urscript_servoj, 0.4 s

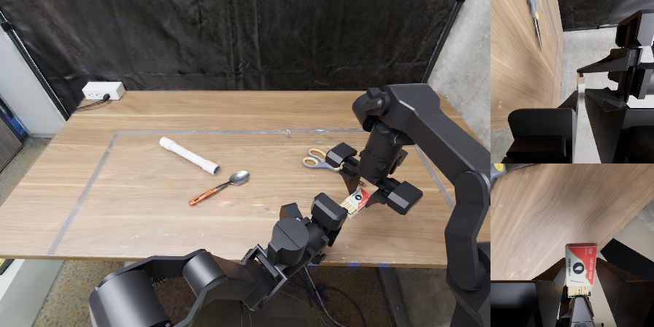R joints 4 117 111 -86 0 56, 380 -220 140, -3 0 -100, -78 -63 3, 32. L joints -51 119 54 63 0 -90, 341 -175 133, 63 -78 -5, 2 -4 100, 7. Camera 23 19 632, 68 2 -73, 2 -100 -2
servoj([0.0767, 2.0431, 1.9318, -1.4937, -0.0002, 0.9688]) # right
rq_move(159) # right
servoj([-0.8948, 2.0786, 0.9344, 1.0976, -0.0033, -1.5649]) # left
rq_move(235) # left

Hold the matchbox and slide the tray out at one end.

rq_move(181) # right
servoj([-0.8933, 2.1042, 0.9824, 1.0760, 0.0007, -1.5648]) # left
rq_move(242) # left
